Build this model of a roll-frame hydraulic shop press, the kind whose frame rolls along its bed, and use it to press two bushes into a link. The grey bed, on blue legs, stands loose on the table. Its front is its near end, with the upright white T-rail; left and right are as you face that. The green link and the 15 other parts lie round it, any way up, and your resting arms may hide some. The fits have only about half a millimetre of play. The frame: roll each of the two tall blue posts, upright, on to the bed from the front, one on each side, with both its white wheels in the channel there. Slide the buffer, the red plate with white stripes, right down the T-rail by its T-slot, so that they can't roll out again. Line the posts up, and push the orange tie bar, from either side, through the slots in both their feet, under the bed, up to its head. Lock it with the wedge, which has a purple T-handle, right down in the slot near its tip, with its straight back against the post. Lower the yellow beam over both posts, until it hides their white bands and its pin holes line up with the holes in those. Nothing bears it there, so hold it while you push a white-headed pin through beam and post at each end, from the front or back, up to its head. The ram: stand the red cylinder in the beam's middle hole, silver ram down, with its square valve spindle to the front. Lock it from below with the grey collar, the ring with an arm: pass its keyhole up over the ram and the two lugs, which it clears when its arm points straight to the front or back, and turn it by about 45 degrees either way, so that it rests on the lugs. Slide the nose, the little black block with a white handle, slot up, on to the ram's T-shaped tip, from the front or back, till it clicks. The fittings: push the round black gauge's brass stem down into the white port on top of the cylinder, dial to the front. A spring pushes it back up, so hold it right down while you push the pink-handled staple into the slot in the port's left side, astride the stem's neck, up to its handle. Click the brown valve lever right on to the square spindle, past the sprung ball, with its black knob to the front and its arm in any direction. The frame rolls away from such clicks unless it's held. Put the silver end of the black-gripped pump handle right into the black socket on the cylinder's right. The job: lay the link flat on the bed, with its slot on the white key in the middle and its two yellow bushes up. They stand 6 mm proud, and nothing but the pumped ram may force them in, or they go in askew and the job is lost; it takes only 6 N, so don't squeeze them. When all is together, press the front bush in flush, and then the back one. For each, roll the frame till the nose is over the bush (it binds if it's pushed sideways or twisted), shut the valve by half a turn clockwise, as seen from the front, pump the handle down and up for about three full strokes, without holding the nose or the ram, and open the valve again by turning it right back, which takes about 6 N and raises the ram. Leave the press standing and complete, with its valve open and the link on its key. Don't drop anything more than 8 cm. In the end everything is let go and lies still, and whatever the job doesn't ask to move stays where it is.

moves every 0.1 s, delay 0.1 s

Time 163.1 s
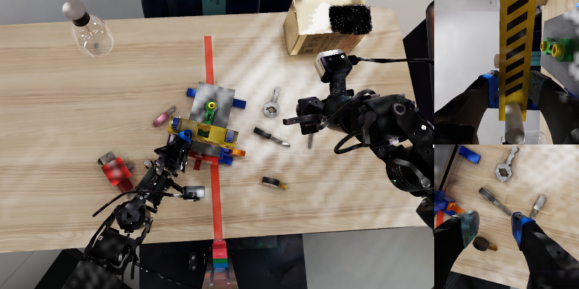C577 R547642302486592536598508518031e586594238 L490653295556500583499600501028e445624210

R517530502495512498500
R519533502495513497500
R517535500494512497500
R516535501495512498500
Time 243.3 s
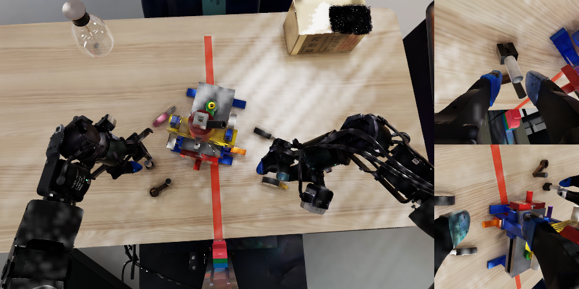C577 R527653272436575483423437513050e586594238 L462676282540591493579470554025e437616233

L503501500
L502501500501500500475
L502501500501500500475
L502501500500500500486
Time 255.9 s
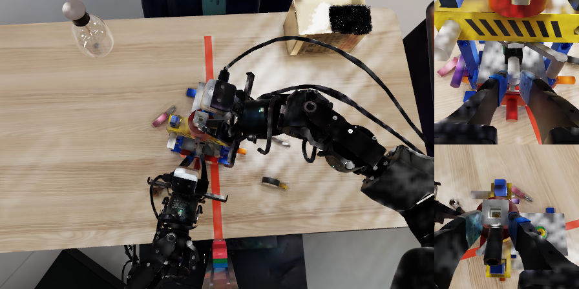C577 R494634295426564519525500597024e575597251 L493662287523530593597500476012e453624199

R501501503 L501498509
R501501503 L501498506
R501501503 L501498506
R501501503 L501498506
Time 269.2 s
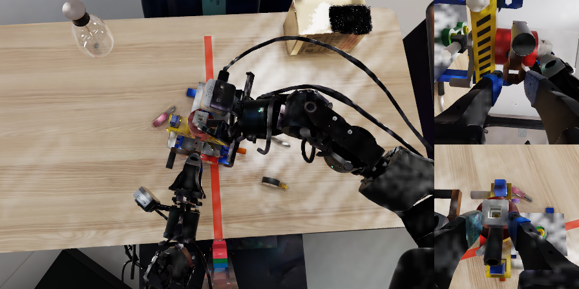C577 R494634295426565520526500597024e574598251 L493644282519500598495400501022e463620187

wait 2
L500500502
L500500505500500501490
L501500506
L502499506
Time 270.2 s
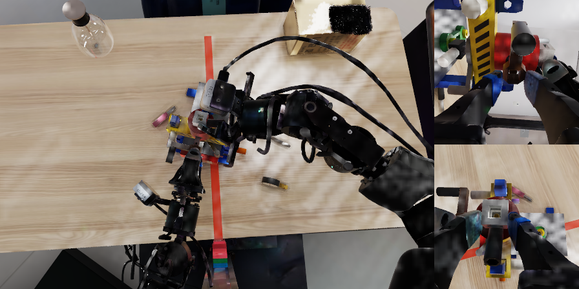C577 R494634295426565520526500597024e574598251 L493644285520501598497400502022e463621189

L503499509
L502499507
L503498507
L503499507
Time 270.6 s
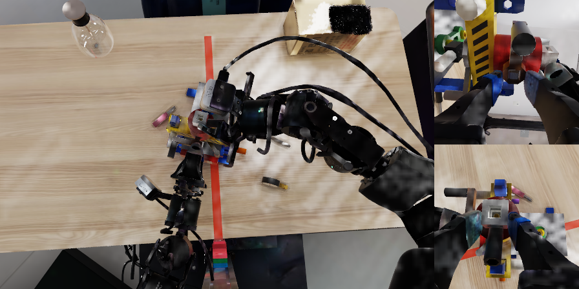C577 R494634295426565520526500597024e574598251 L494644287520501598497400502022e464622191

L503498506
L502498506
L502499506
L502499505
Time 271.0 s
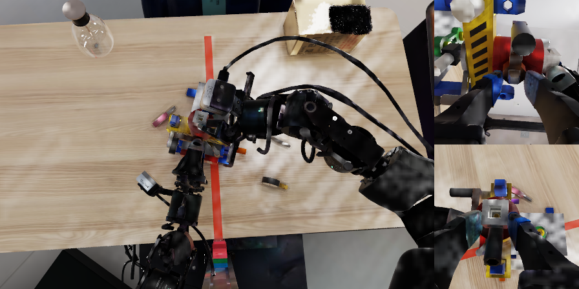C577 R494634296426565520526500596024e574598251 L494644289520501598497400502022e465623192

L501498504
L501498503
L501499502
L501499502
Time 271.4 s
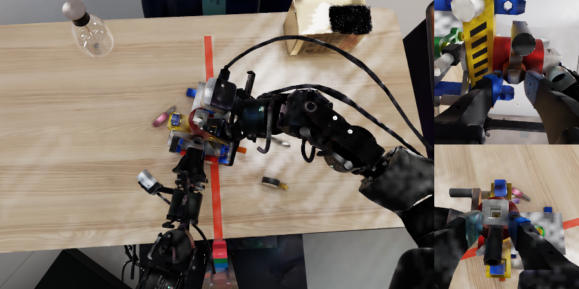C577 R494634296427565521527500596024e574598251 L494644290520501598497400502022e465623193

L501498502
L501498502
L501499502
hold
L500499502
L500499502
L500499502
L500498502
L500498501
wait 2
L500500500
R500501499500499500515 L500500500500500500514
R500501499500499500515 L500500500500500500507
R500501499500500500513 L500499500500500500505
R500497504 L500498500
R501496505
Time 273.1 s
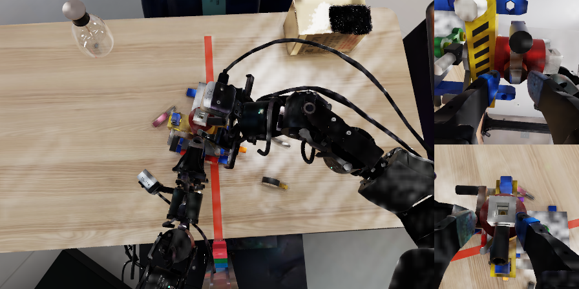C577 R494636295427565519525501597038e574598251 L494645290520502598497400502029e465623193

R501497504
R500497504
R511487500 L498500491
R522478496 L495500482
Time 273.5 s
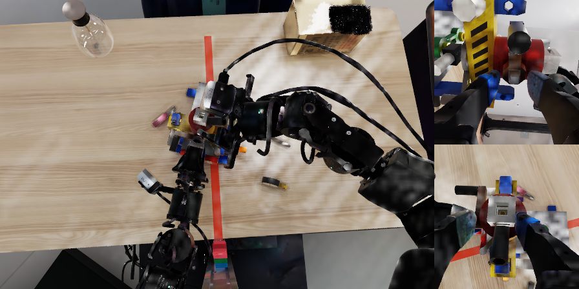C577 R494635294427565519526501597038e575598250 L494644290520501598496400502029e465623193

R521480496 L495502482
R521483496501501494492 L495502479
R522484490499500490492 L494502476
R525487488498500486495 L495502482
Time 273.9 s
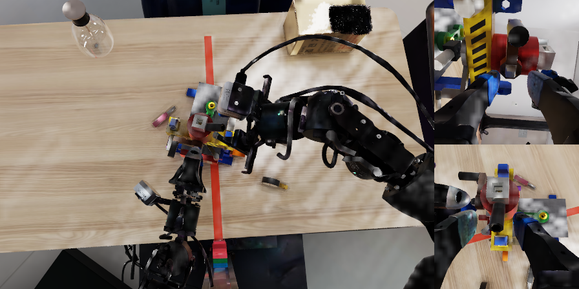C577 R502630291430569517525502597033e580593247 L493643283519500598496400501029e464621188

R527493486497501483500 L498503491
R527503484497501481500 L500502497
R527511483496500481500 L500502498
R524520483495500482500 L499502498
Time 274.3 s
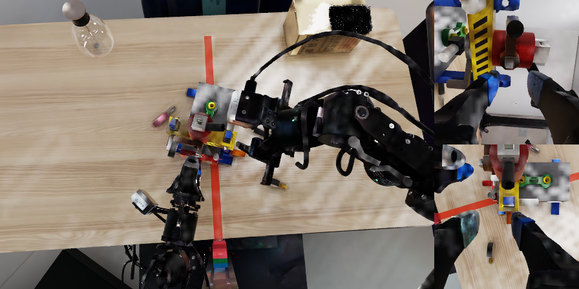C577 R514631284452587513526500597031e584588246 L492643280519500598496400501029e463619185

R522524485496501484500 L499502499
R517522488497500488500 L500502499
R516525488497500489500e498511496
R516529488497501488500e497514495
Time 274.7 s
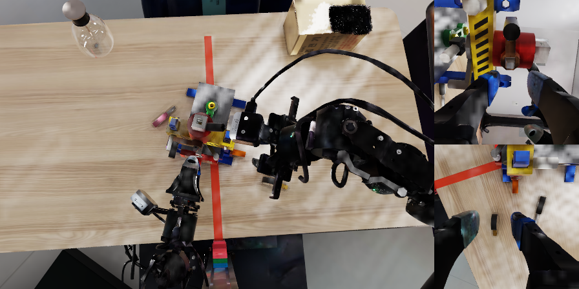C577 R522639279468594510526499597031e584588245 L492643280519500598496400501029e462619185

R514532485495501489500 Le495501502
R508521490496500494500 Le495501502
R509523491497500494500
R512529493498501491500
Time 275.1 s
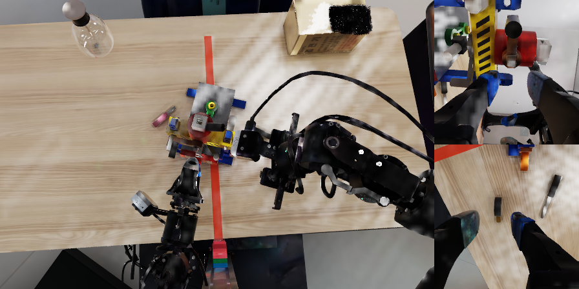C577 R527649275481598506525499597031e583592244 L492644280520501598497400502029e461619185

R512534489496501491500e493518495
R508525491497500494500e494517494
R506521492497501495500
R506519495498501496500
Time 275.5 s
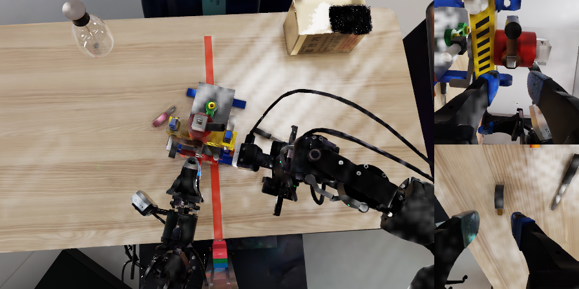C577 R531659272492600503526499597031e581597243 L492644280520501598497400502029e461619185

R506518496498501496500
R505515496499501496500
R502512497e495510495
R502510498499500499500e496510495
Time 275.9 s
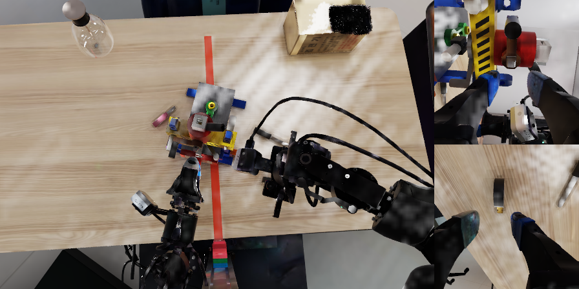C577 R533666270498600502526498597031e580600242 L492644280520501598497400501029e461619185

R502508498499501499500
R503507500500501498500
R503507500500500498500
R503508500
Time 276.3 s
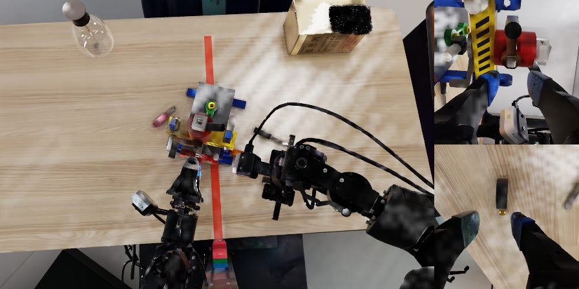C577 R534669270500600501526499597031e579602241 L492644280520501598497400502029e461619185

R502505500499501499500
R501503500
hold
hold
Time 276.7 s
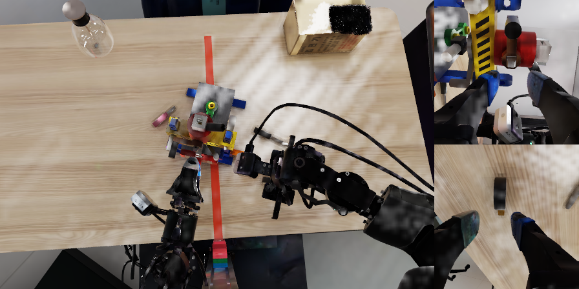C577 R535670270501600501527499596031e579603241 L492644280520501598497400502029e461619185

hold
hold
R514494500 L506499497499504505529
R527489500 L512498495498508511529
R530489501 L511496496499508510517
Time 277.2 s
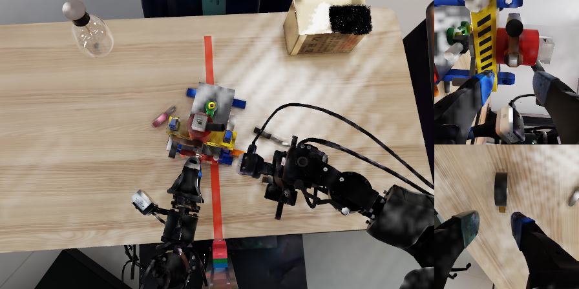C577 R540669268502600499526501596031e581601239 L494644280524504597504400503054e460619185

R529487503 L511498495498509509500
R531485502 L513500494498511512500
R530487503 L511499494499509510500
R529486503 L511500494498508509500
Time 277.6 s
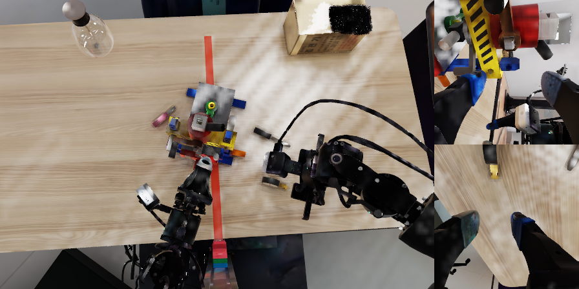C577 R551665269503600499527500596031e587594235 L498643278534511593518402505057e457619185

R531485502 L514502494497510511500
R529486503 L512501495498509509500
R516492503 L512502495499510511500
R505497503 L516504494498512514500
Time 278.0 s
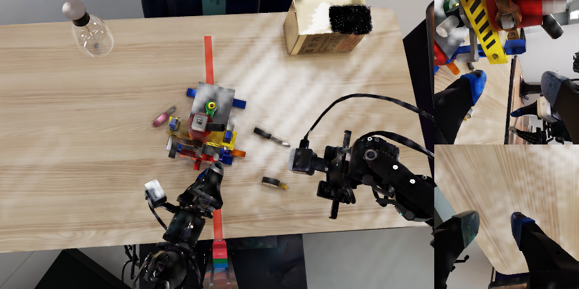C577 R560661269503600499527500596031e591589232 L502645276542521588531405507057e455619186

R500498502 L518505494498513515500e497504508
R500498502 L518505495498513515500
R500498502 L517508495498513515500
R500498502 L517509495498513514500
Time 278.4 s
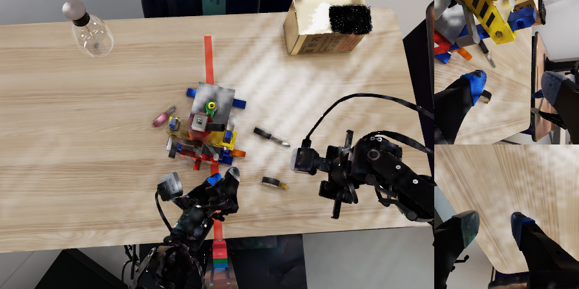C577 R560661269502600499527500596031e591588231 L509648274551536579552415505057e454620189

R500499502 L517511495498513515500
L518512495498514515500
L518514495498514515500
L517516496498513515500
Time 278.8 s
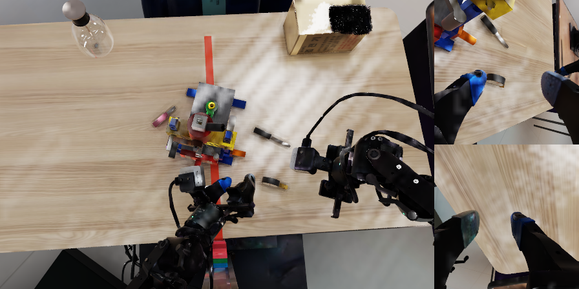C577 R560661270502600500527500596031e591588231 L516653271555551566569428498057e453623196

L517518496498513515500
L519518496498513515500
L518518497498512514500
L517515498498511511500e517505516
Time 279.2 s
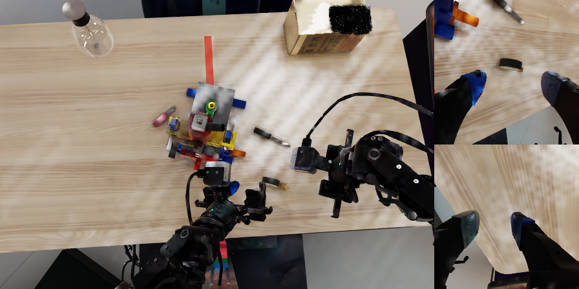C577 R560661270502600500527500596031e591588231 L523663268552568551583446486057e455626205

L513512499499508509500e517503510
L512510498498506506500
L509509499499505505500
L508507499499504504500
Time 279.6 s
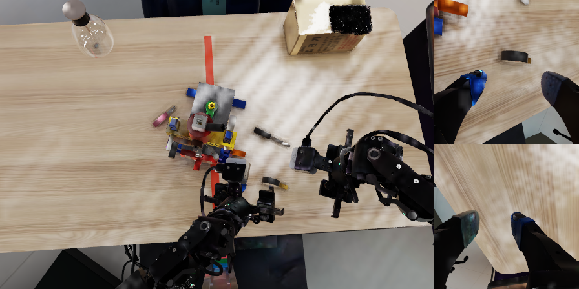C577 R560661270502600500527500596031e591588231 L526667268549574545587455480057e459627210

L507506499499504504500
L506505499499504503500
L506505500500503503500e509501501
L506505499500503503500e510500500
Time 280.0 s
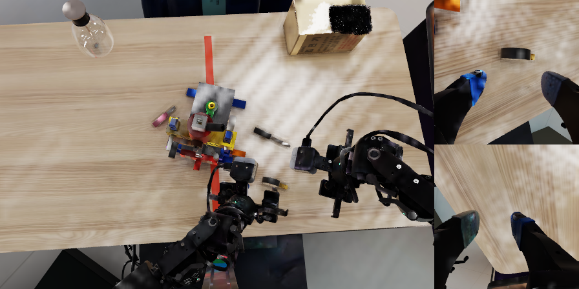C577 R560661270502600500527500596031e591588231 L528670267547578542588459476057e461627213

L507503497499502502500
L504502499
L502500500
hold
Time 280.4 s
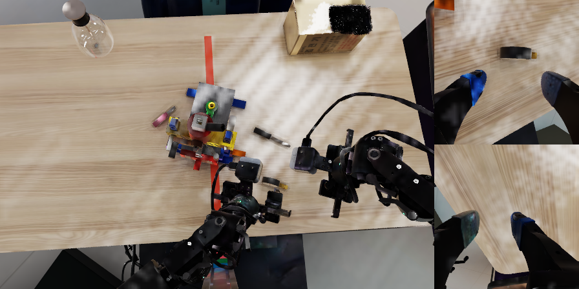C577 R560661270502600500527500596031e591588231 L529672267546579541589462474057e463627213

L502499500
hold
hold
hold
hold
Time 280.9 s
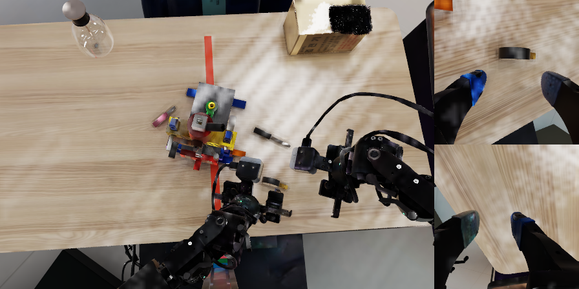C577 R560661270502600500527500596031e591589232 L529672267546579540589462474057e463627213

hold
R487505500 L486496495
R473511500 L472492491499499500500
R471512499 L470494490
R470512497 L468500488
R472513496 L468501487e479493476
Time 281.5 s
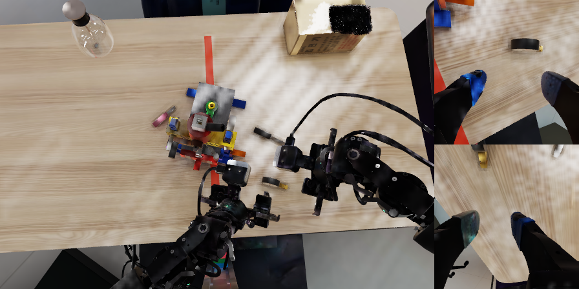C577 R551663271501600502528498596031e588593235 L522668265546579541589461474057e456626209

R472513496 L468503487e481492475
R484509496 L481503490
R489507497 L485504491
R489507497 L486504493
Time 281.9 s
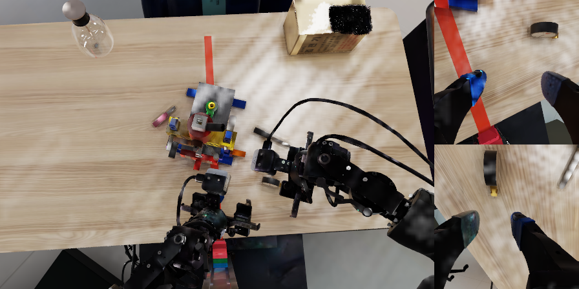C577 R542667271500600502527498596031e583599238 L512669261546579540589461475057e450624202

R487508496 L485506492
R489507496 L487505493
R493506497 L490504494
R494505497e494509499 L491503495
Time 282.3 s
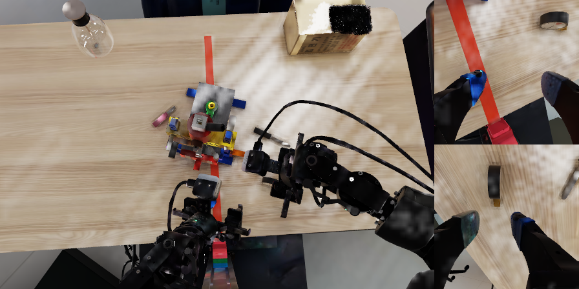C577 R538668270500600502527499596031e581601239 L508670259546579540589462475057e447623200

R495505497e494509498 L492503495500501500500
R493505496 L491503496
R493505497 L491503496
R496503498 L494502497
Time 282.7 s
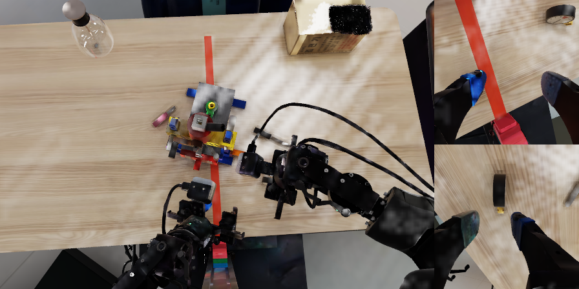C577 R535670270500600501526499597031e579603240 L506671257546579540589462474057e445621199

R499502498 L497501498
R501502497 L498500499
R501502497
R501502498
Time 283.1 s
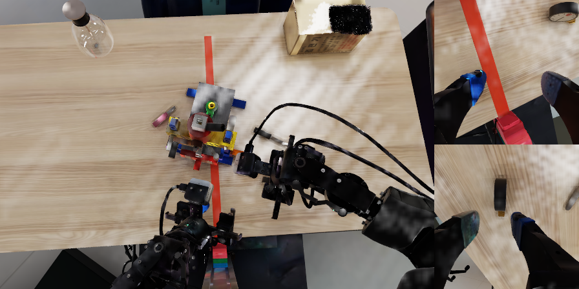C577 R534670270500600501526499596031e578604240 L505672257546579540589462474057e444621198

R501501499
hold
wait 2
R514495499 L514499506
R528489499 L528500511
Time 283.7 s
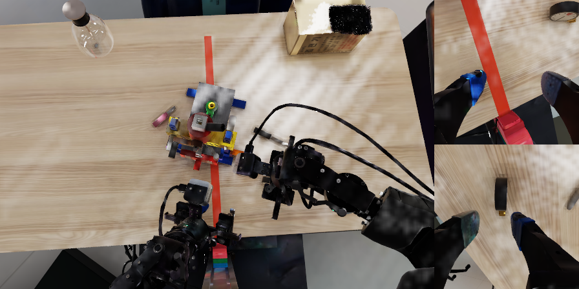C577 R535670269501600500526500596031e579603239 L505672257546580540589462474057e445621198

R530489500 L531498512
R528488501 L532497513
R526487501 L531498513
R528488502 L531497513
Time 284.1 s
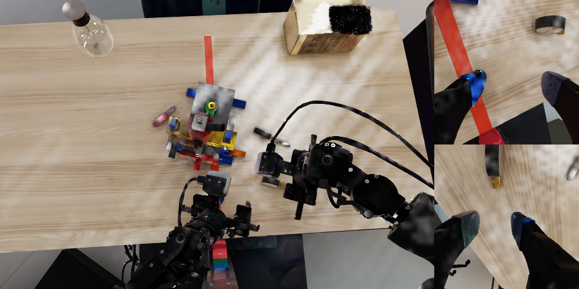C577 R546667269502600499527500596031e584598236 L515672261545580540589462475057e452625203

R515492502 L520497509
R512493502 L516498507
R511492501 L515499506
R514492502 L516499506
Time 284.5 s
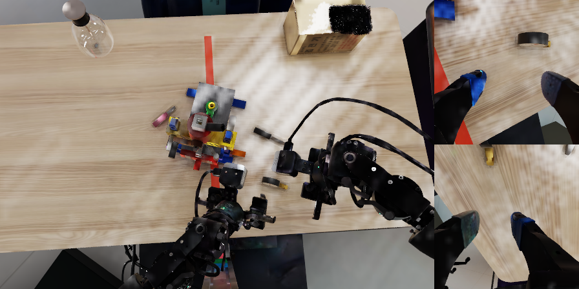C577 R553664269503600499527500596031e588594233 L522672264546579540589462475057e459626207

R510493502 L513498505
R507494502 L511499504
R506495502 L510499504
R506495503 L510499504
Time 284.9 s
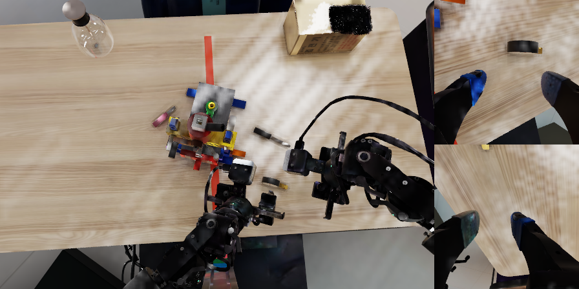C577 R558663269503600499527500596031e590591231 L526672266546579540589461475057e463627210

R506495502 L509498504
R507495502 L509498503
R504496502e503492500 L507499503
R501497502e502493501 L504499502
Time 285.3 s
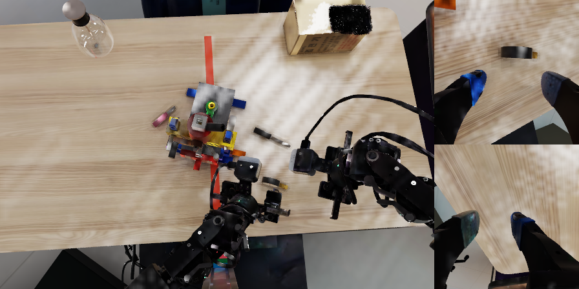C577 R560661269502600500527500596031e591589231 L529672267546579540589461475057e465627211

R500498502 L502499501
R500498502 L502499500
R500499501 L502499501
L502499500
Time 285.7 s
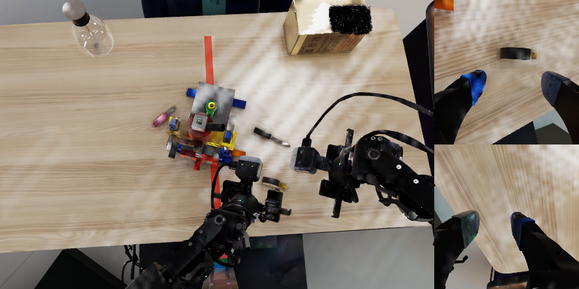C577 R560661270502600500527499596031e591588231 L529672267546579540589461475057e465627211

hold
hold
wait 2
R486505501 L486500495
R472511501 L472500490
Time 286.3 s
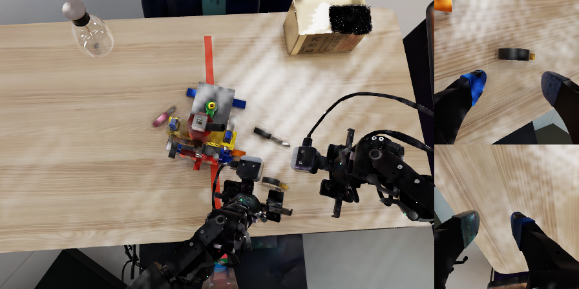C577 R560661270502600501528499596031e591588232 L529671267546579540589461474057e464627211

R469511500 L470503488
R469512499 L468505486
R471512498 L470502487
R470512497500499501500 L470502488
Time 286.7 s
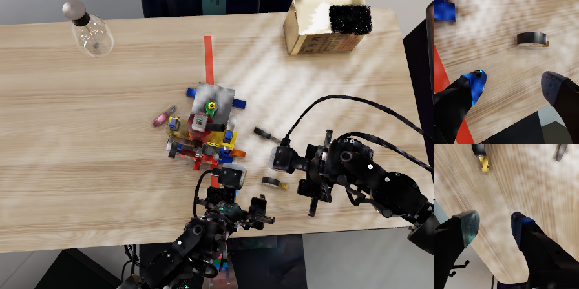C577 R549665271501600501528498596031e587594236 L519671263547579540588461474057e457626206

R483508498 L481502492
R487507498 L484502493
R488507499 L485501494
R486507498e490514501 L484502494
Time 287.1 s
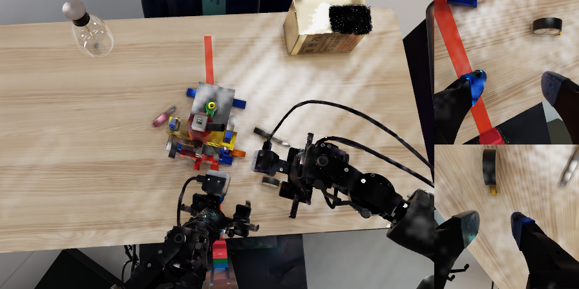C577 R542667270500600502527498596031e583598238 L512671260546579540588461474057e451624202

R488506498e491512500 L486502494
R490505498 L489501495
R492504499 L490501495
R493504499 L491500496
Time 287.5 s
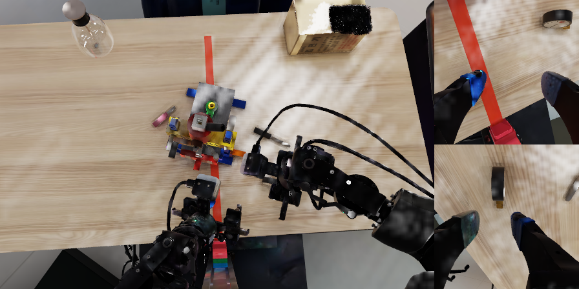C577 R537670269500600502527498596031e580602239 L508671258546579540589462474057e447622200

R492504499 L491500496
R492504499 L491500497
R496503499 L494501497
R499502498 L496501498
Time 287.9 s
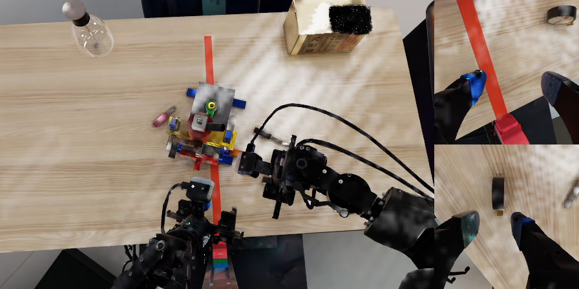C577 R534670270500600502527498596031e579603240 L505671257546579540589462474057e445621199

R500501498 L498500499
R500501498
R500501498
R500501498
hold
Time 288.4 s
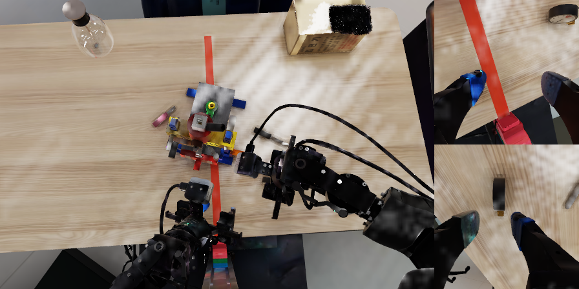C577 R534670270500600502527498596031e579604240 L505671257546579540589462474057e445621199

hold
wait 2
R514495500 L514500505
R528489499 L528500510
R530489500 L531498511500501499500
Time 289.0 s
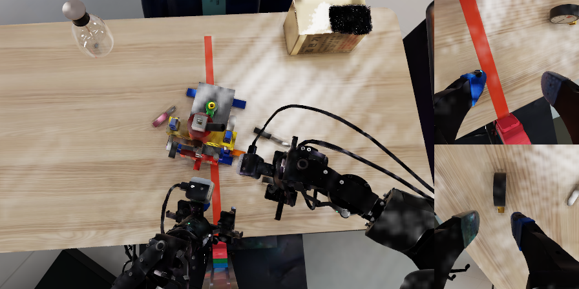C577 R538670269502600501527499596031e580602239 L507672258545580540589462475057e446622199

R528488502 L532497513
R527487501 L530499513
R529488502 L530498512
R517492502 L519497508
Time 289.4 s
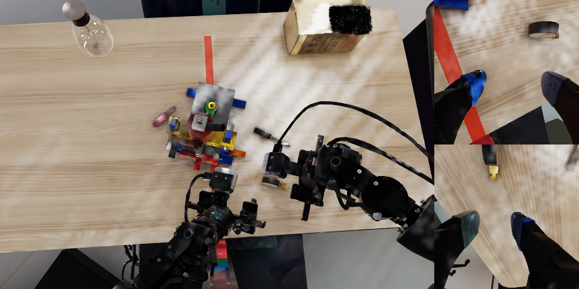C577 R549666269502600500527499596031e586596235 L518672262546580539589462474057e455626205

R512493503 L516497506
R511492502 L515499506
R514492503 L516499505
R511493503 L513498505
